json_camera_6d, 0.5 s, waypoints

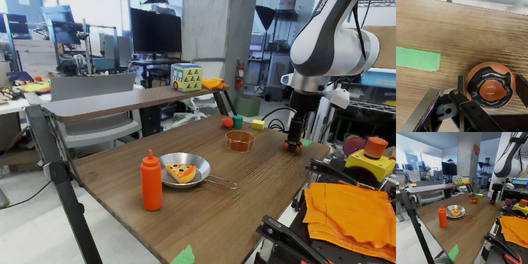R 286 41 675, -6 92 38, -51 30 -81, 65. Camera 293, 6 -92 -38
{"arm": {"position": [0.286, 0.041, 0.675], "rotation": [0.857, 0.239, -0.457, -0.512, 0.296, -0.806], "gripper": 0.065}}

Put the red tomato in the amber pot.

{"arm": {"position": [0.282, 0.044, 0.686], "rotation": [0.856, 0.239, -0.458, -0.513, 0.293, -0.806], "gripper": 0.077}}
